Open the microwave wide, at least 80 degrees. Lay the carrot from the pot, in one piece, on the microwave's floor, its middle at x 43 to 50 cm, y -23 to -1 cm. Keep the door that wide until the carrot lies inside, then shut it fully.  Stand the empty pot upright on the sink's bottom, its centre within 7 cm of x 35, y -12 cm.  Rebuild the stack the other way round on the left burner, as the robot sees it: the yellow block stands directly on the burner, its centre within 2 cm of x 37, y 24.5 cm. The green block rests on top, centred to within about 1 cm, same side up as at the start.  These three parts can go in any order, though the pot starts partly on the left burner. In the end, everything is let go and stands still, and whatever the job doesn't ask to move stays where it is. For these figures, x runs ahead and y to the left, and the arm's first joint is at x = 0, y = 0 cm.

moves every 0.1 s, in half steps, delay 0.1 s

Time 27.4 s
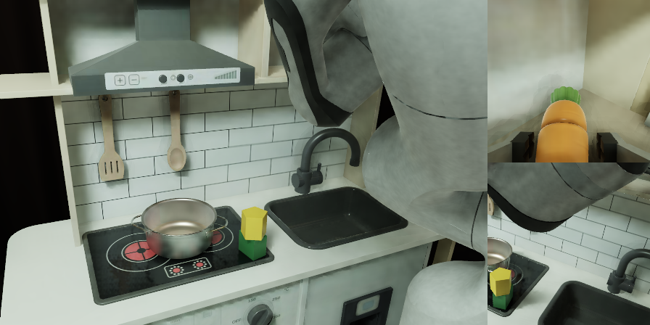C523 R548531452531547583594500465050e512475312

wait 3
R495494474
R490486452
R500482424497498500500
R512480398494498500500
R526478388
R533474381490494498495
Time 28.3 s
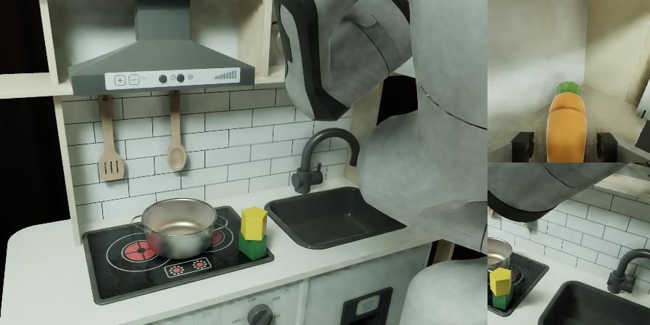C523 R546529446527551582594503467050e520474302

R538468379483492499495
R532468393483490499495
R524462400477486502495
R523458404472482505495
R527444412467478506495e642572397
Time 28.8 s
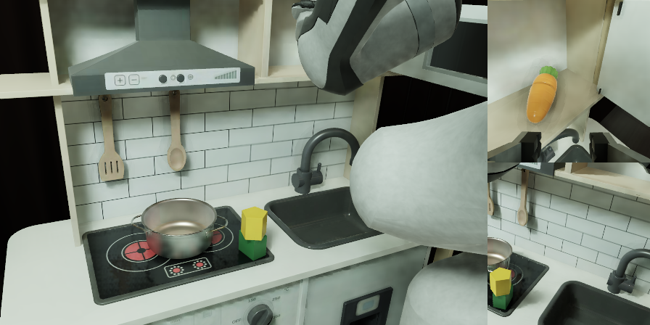C523 R551525430522563575596500472035e542478281

R527430420466472507495
R526412434466466507495
R527402447467462506495
R532400464470458506495
R535402476470456506495
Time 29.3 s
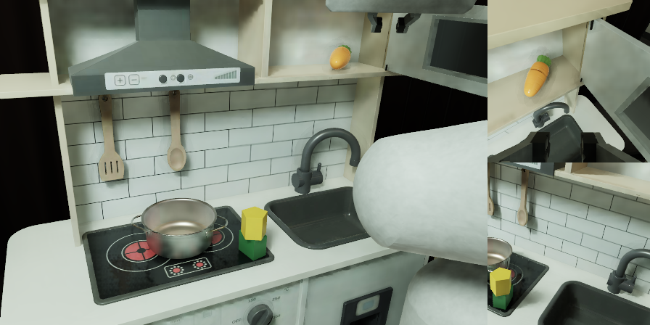C523 R558511419510579560599497487022e563485271

R544422500474454508495
R549442523477454508495
R539466535480460508495
R539482551481462506495
R542488559486462505500
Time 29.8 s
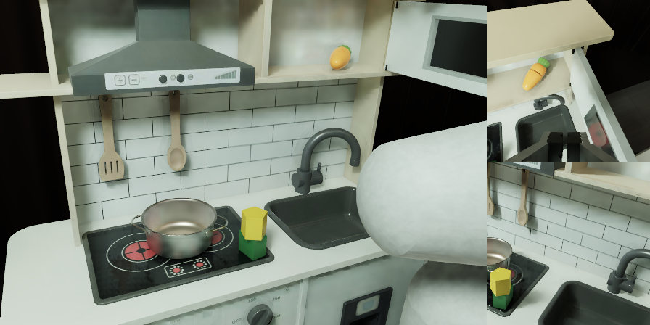C523 R570498418498586551599497510003e574482275

R549488564487462504500
R555488567489460505500
R556488565489460505500
R549488558489464505500
R533504546491470505508
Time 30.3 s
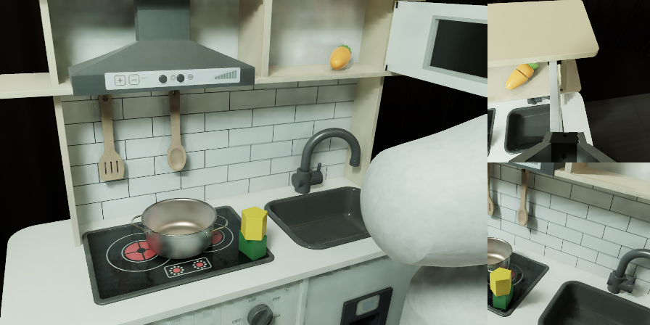C523 R583498429490590543595497530000e581474288

R517518536494476505500
R505526523496480507500
R498526516497484508500
R493520510501486510500
R488518508503488509500
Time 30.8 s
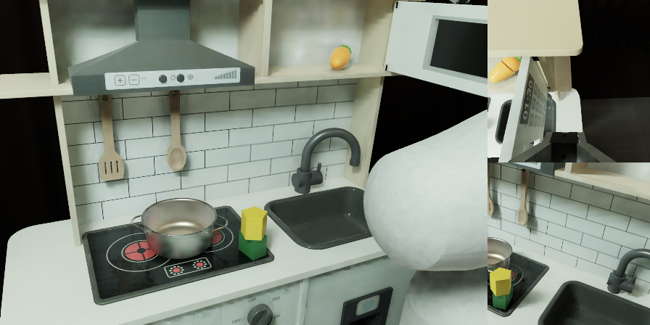C523 R589503434487592537592497538000e583470296

R486518505504490510500
R481520504504492510500
R483524502504492510500
R482524501504492510500
R482522501503492509500
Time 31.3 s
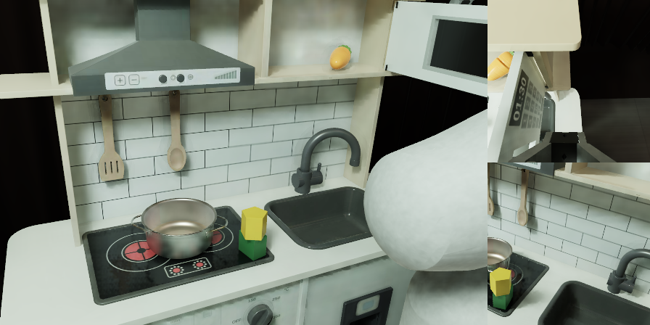C523 R590505435487592537592498539000e584470297

R483516499503492509500
R484510501503492509500
R484508501504492507500
R487506501504492507500
R486506500504492507500
R486506500504492507500
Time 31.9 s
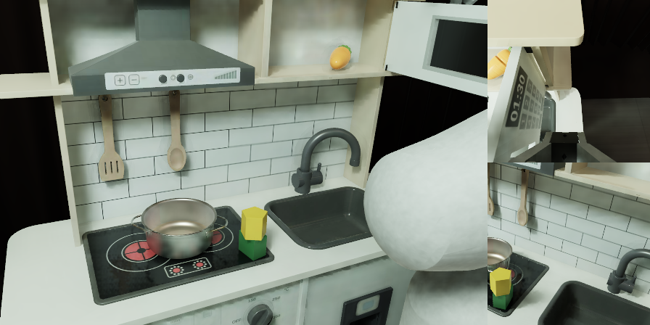C523 R589507435486592537592498539000e584470297

R486506500503492509500
R489504500503494506500
R493500498501496504500
R496498498
R496496498
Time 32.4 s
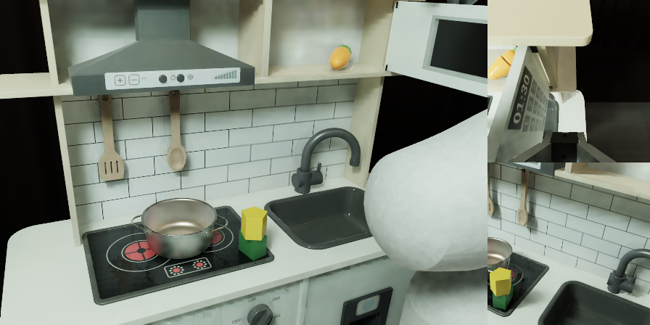C523 R588508435483591538591500542000e584470297

R497496497
R500496497
R500496497
R500496497
R500496497
R500496497
R500496497
R500496497
R500496497
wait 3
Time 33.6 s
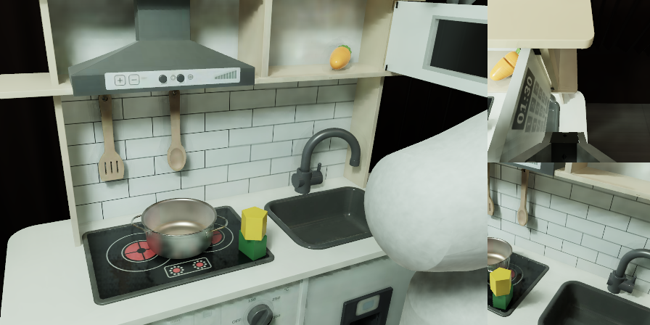C523 R588508435482591538590500543000e585470296

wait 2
R483502491
R468502483
R457502477501502501500
R450502473
R437502468506504503500
R430504467508504503500
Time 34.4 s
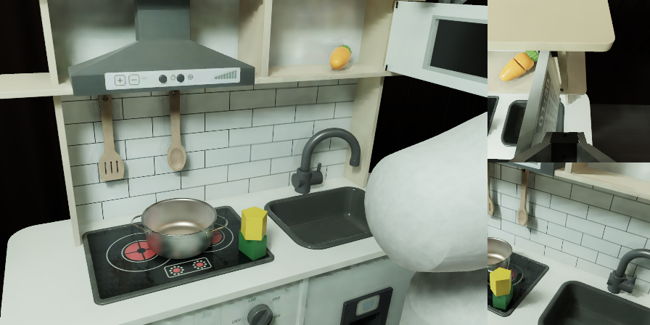C523 R583507434481591538590501544000e585471295

R424504472510504505500
R421506478510504505500
R424506486510506505500
R424508495510506505500
R426514506515504508500
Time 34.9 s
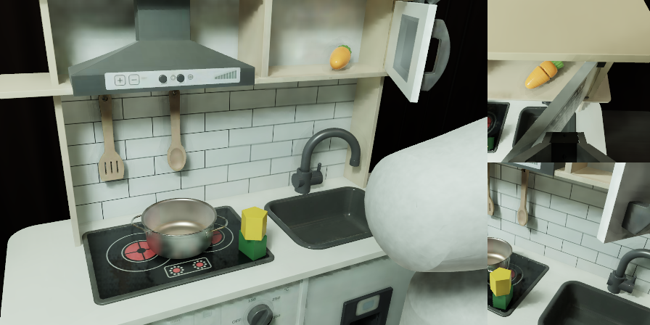C523 R571507431478588542590501544000e586474290

R425520516521504511500
R431524521524504511500
R439526519522504512500
R456522511515504508500
R464518509513504507500
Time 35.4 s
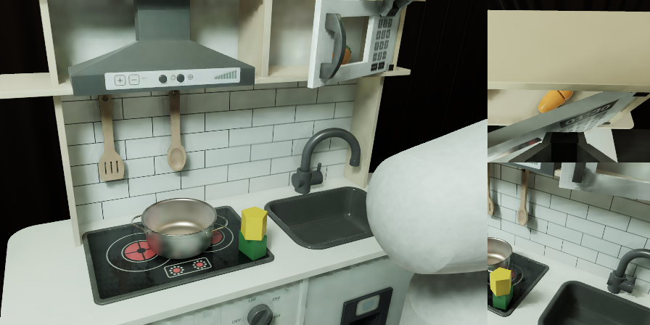C523 R560509435474581553590500544000e586475290

R471514510511504506500
R477510508510504505500
R477510511508504506500
R478510512508504506500
R481508509507502504500
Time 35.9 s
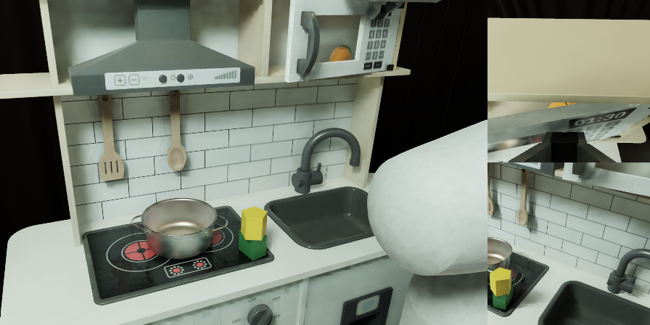C523 R556510437472576558590500544000e587475290

R483510511
R484510512
R487510512
R488510514
R490512515
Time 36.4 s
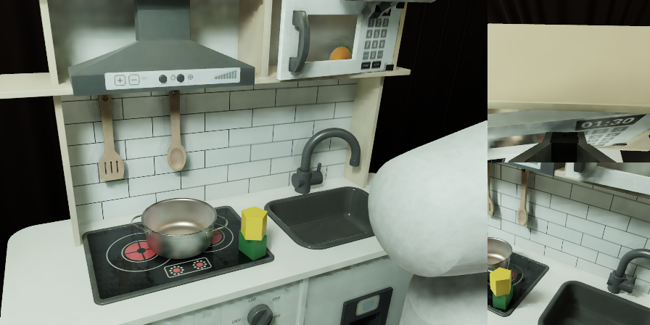C523 R554509437471574560590500544000e588475291

R490512518
R490512518
R491512520
R492514521
R491514522
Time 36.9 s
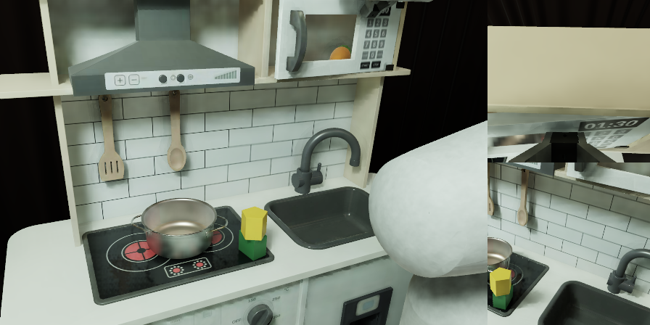C523 R553509437470574560589500545000e588475291

R492514521497506500500
R494514522497506500500
R495514521
R495514521
R495514521
